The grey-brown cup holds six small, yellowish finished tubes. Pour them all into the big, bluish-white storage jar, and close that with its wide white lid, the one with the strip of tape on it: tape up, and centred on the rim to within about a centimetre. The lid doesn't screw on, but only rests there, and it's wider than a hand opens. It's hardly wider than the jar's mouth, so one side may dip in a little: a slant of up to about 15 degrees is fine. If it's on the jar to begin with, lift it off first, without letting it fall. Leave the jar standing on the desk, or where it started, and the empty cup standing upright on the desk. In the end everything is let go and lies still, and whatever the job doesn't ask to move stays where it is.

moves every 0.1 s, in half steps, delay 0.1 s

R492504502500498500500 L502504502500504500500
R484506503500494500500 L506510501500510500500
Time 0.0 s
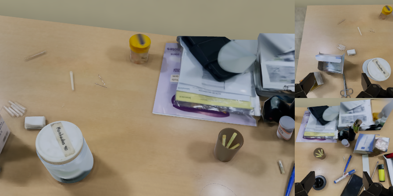C553 R597619329508588548599497490088e565575181 L417624347505589545599500489088e419574197

R449522509500482500500 L519530504500530500500
R415534515500468500500 L534550507500548500500
R374550522500454500500 L552574511500570500500
R348562528500444500500 L564590512500586498500
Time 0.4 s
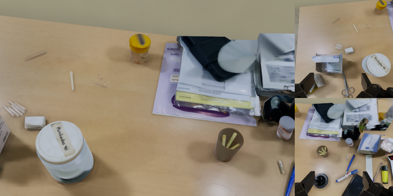C553 R588623330503588547600497501088e570575181 L420629347512589543596501471088e414573199

R334568529500438500500 L569600515498596500500
R330572530498436500500 L569604515498600500500
R330572530498434500500 L567604518498600502500
R331572531498434498500 L564604519499600504500
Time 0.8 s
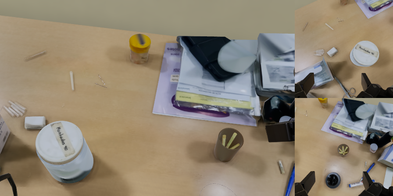C553 R564633333488589545595497531088e582571186 L430644348532589532571500429088e399568209

R331572533498436498500 L560606521499600506500
R332574535496436499500 L556604522499600506500
R332576535496436499500 L551598528500598508500
R333574539496436499500 L546596531500594508500
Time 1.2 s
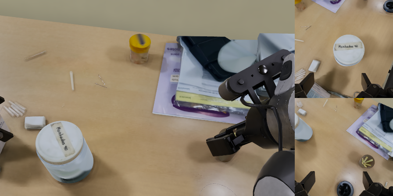C553 R539644336476589538580496560088e591560202 L441660347544589512528500404088e388561228

R331572544496436499500 L534578531500576508500
R332572548494436499500 L523562530500560508500
R331572552496436499500 L512536526499538506500
R332574554496436499500 L503516524501522504500
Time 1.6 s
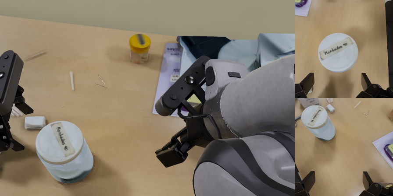C553 R514655338465590526556498583088e589550227 L446671349542591497494499400088e386556248

R330576556498438498500 L500504518500512500500
R331576558499438496500 L499498513502506498500
R345570559501442496500 L500496510
R357566556501448496500 L502494508
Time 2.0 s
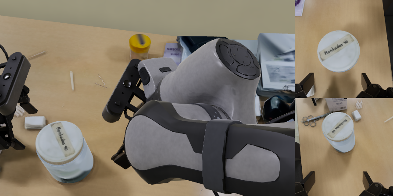C553 R491665342459590512529500596088e574547249 L446672350541591496490500400088e388554252

R395548544500460498500 L504494507
R426530537500472500500 L503496503
R459510528500484500500
R477496517498490502500
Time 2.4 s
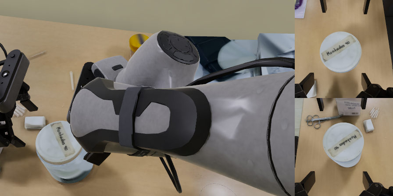C553 R478673346460591506513499599088e559550259 L446671352542590496489501401088e388554253

R486488509499494504500
R491488504497496505500
R492490502
R494490501
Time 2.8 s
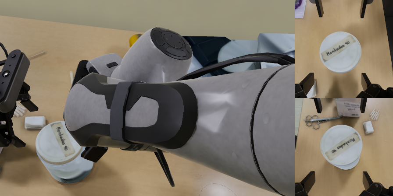C553 R477673347459591506512499599088e557550260 L446671351542591496489500401088e388554253

R495492503
R494494501
R496498501
hold
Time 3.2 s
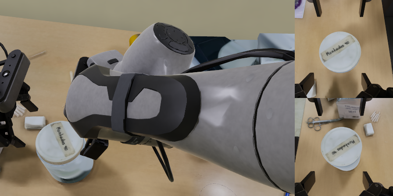C553 R477672348458591504511500599088e557550261 L446671351542591496489500401088e388554253

hold
hold
hold
hold
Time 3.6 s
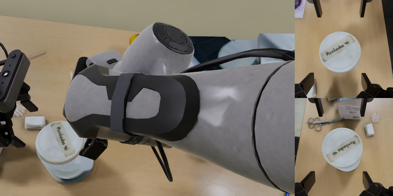C553 R477672347458591504511500599088e556551261 L446671351542591496489500401088e388554253

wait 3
R488504503 L506504501
R476508503 L513508501
R474528504 L515528501
R477546505 L515546501
R485560505 L511562504
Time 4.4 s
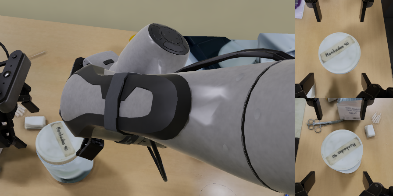C553 R474674347457590503511502599088e554552262 L447673351543590494489499401088e389554255

R492568508 L507572505
R494554510 L505562503
R496538511506500499500 L503548503
R499520513506502499500 L503530503
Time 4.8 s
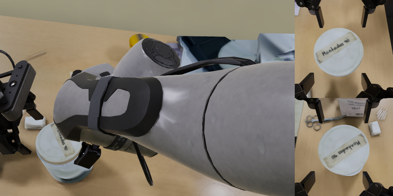C553 R473683347458591502510503599088e549554265 L448681351543590494489498401088e391553261

R501506512506502499500 L505518503
R503500512506502501500 L505512503
R502498510 L505508503
R502498510 L505508503
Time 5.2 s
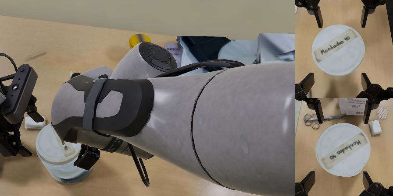C553 R472684347458591502510502600088e547554265 L448682351542590493489498401088e392552263

R504500509 L505508503
R503500505 L506508499
R505502503 L505508497
R504502499 L503504497
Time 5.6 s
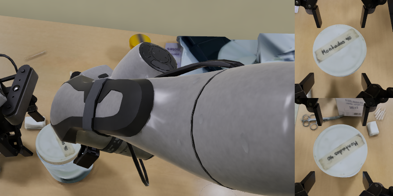C553 R472683349458591505510500599088e547554266 L448683351542591495489500401088e392552263

R505502497
R505502495
R503502495
hold
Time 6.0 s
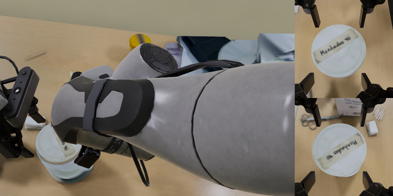C553 R473684348458591505511500599088e547554266 L448683351542591496489500401088e392552263

hold
hold
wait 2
R500496500500500500462 L498498500500500500462
R500496500500500500462 L498498500500500500462
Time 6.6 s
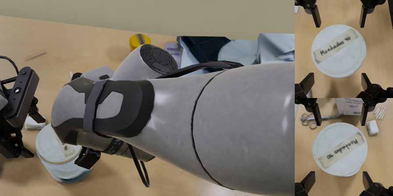C553 R473684348458591505511500599081e547554266 L448683351542591496489500401080e392552263

R500496500500500500465 L498498500500500500464
R500496500500500500475 L498498500500500500475
R500496500500500500485 L498498500500500500485
R495496495498498500495 L504498499498500500495
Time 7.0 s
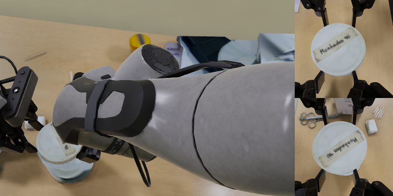C553 R474684349459591505511499599050e548554266 L447683352542591496490501401049e392552263

R490494494 L510498498
R490494494 L510498498
R490494494 L510498498
R490494494 L508498498
R490494494 L508498498
R490494494 L508498498
R490494494 L508498498
R490484494 L508486498
R490474494 L507476496
R490456494 L508458498
R490442494 L510444498
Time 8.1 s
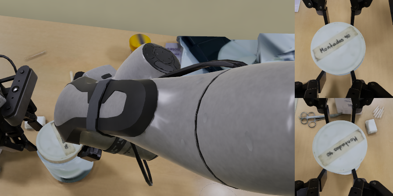C553 R474683349459591505510499600050e549554265 L447682352541591496489500401050e393552262

R500448510 L519448512
R512462524 L530458526
R533480554 L552474558
R553496582 L571484587
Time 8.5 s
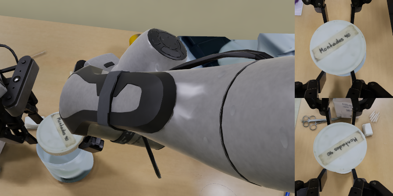C553 R478676354458590506510499599050e553553265 L451676356542590496489501401050e396551265

R569518610 L584508608
R547524590 L564514592
R545542601 L542530579496502509500
R518540572 L534524579502502510500
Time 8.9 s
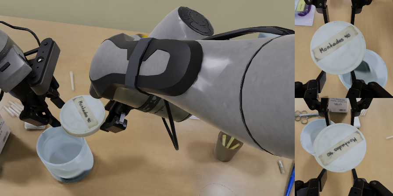C553 R488676364458591505510500599050e553554269 L462678367545589494491498400050e409550275

R527564592 L537534592504502509500e810530548
R515556575 L530540581505504511500
R529580592 L546574598503506514500
R534600599 L552604605501504512500
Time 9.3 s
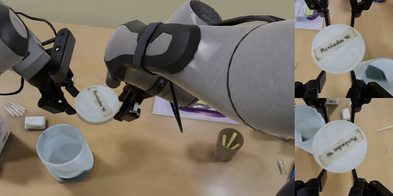C553 R495682375459591506511498599050e549559277 L469681377545589497491501400050e440554283

R539616610 L557620616498504509500
R525626595 L543628599497502507500
R509632578 L528628582497502505500e583612605
R491620551 L510614555e547588584
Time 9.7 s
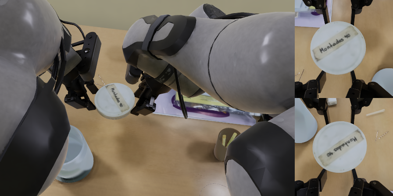C553 R505696387460592505511499599050e545567288 L478697390541591497490501401050e462567294

R479606533 L498594535
R475580524 L492562526
R476562520 L493538524
R480548519 L497522523
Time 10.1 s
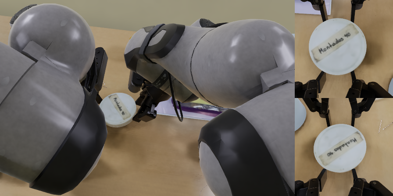C553 R504709389460591503509501600050e543574295 L478711392539592494489499401050e468577302

R481542516 L498514521503500493500
R483540516 L500512520503500493500
R483540514 L500512518
R483536514 L500508516
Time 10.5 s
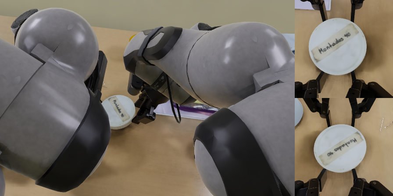C553 R504711390459591503509501600050e542576297 L478714392540592494489499401050e469578303

R482534512 L500506516
R482530512 L500502516
R482528512 L499502515
R482526512 L499502515
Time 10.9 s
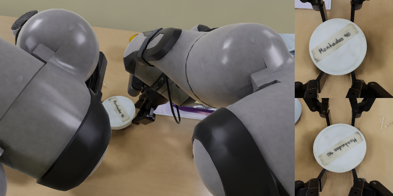C553 R504712390459591503509501600050e542577298 L478714392540591495488499401050e469579304

R482526510 L499502515
R482526510 L499502515
R482526510 L499502515
R482526510 L499502515
R482526510 L499502515
R482526510 L499502515
R482526510 L499502515
R482526510 L499502515
R482526510 L499502515
R482526510 L499502515
R482528510 L499502515
R482528510 L499502515
R482536510 L499502515
R482542510 L499502515
R482548510 L499502515
R482550510 L499502515
R482546510 L499502515
R480538513 L499502515
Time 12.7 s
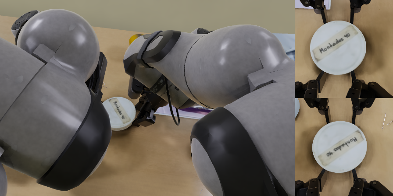C553 R505715390460591503509501600050e542578299 L478714392540591494488499401050e469579304

R482530510 L499502515
R486526509 L497502513
R502516502 L488502509
R517506494 L480500502
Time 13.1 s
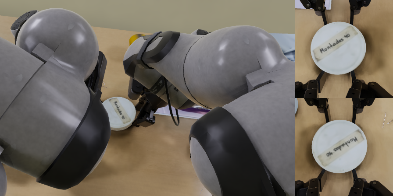C553 R505715390459591503509500600050e542579299 L478714393541591495488500401050e469579304

R519506494500504502539 L478500503500496498538
R521504491500504502539 L476500501500498498538
R518498490500504502535 L472494502500498500536
R523492491500504502526 L466486503500498500526
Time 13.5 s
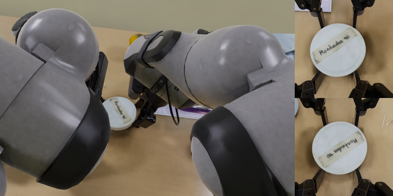C553 R504714390459591504509500600072e542578299 L479714393542591495488500401071e468579304

R526460490500504500516 L462450504500498500516
R528430490500504500507 L462416502500498500507
R543406482496506491500 L443370500498504502500
R559392472492510481500 L425336494497510503500
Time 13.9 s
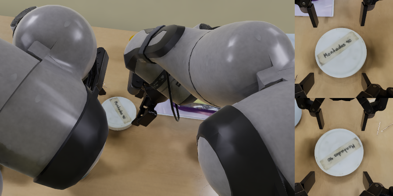C553 R504706391458591505508498600089e544574295 L480707395543590495486502401088e466575302

R591414457483516461500 L387322488497524503500e385396460
R610442443480522445500 L355322483496536501500e370404469
R630478432476528430500 L324342484496546501500
R642502428474532422500 L307362488496556499500
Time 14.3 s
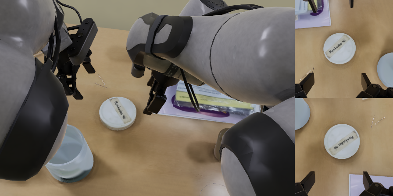C553 R515692387479598500514503599089e545566287 L467682395540591488468501405088e455565298

R652514427475534413500 L317406489498554500500
R659516432474534411500 L336446491497550505500
R661514442475534407500 L379482492497534507500
R663514449477532405500 L416502492496524509500e475506524
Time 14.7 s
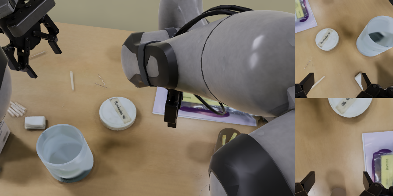C553 R535691374519597485529509595089e541566283 L446668394539590479446504416088e444561300

R648512467480528410500 L441512495496514511500e482506518
R632512477484526418500 L452514494496508509500
R599510492492518436500 L454510496496504509500
R573508504495514452500 L450508497498502509500
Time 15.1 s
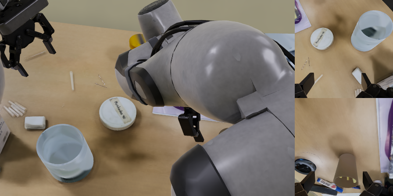C553 R553692366550582471543506590089e534571285 L445668394538590476441503419088e443562301

R548502512499508469500 L448508495498500509500
R534498515502506479500 L448508495496500509500
R526496515503504485500 L456506497497500507500
R523494511503504487500 L473504498
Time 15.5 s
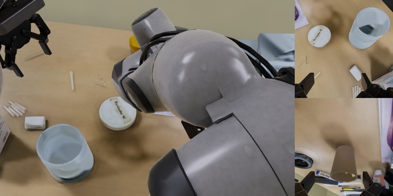C553 R556693366556577469544504589089e530576287 L440669394535590476441501419088e442562302

R523496509503504487500 L489502498
R523498509503504487500
R518502508502504489500 L504502499
R512504508503502493500
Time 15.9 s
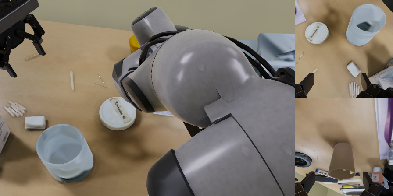C553 R558692367559575469546501589089e530577288 L439669394534591475441500419088e441562302

R507504505
hold
hold
hold
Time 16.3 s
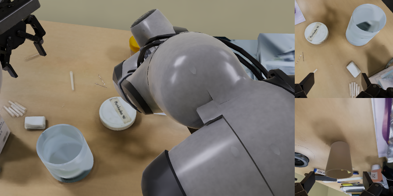C553 R559693367560574469546500589089e529578288 L439670394534591475441500419088e442562302

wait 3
R501504496
R505510493
R521532483
R535554474
R548574469
R557584469
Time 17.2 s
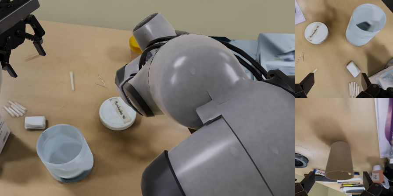C553 R562697365560573469546500589089e529578289 L439670394534591475441500419088e442562302

R546570475
R533554484
R517534492
R503520497
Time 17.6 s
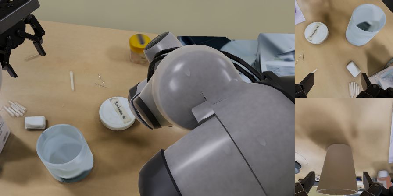C553 R568704362561573468546500589089e528580290 L439670394534591475441500419088e442562302

R500514500501500506460
R498514500501500504460
R498514500501500504460
R498514500501500504460
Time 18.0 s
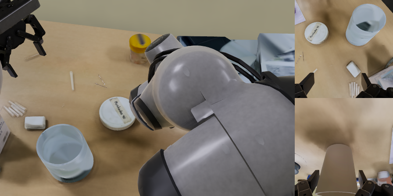C553 R568705362561573468546500589065e528580290 L439670394534591475441500419088e442562302

R500512500501500504460
R500510500501500504460
R498510500503500503460
R498510500503500503460
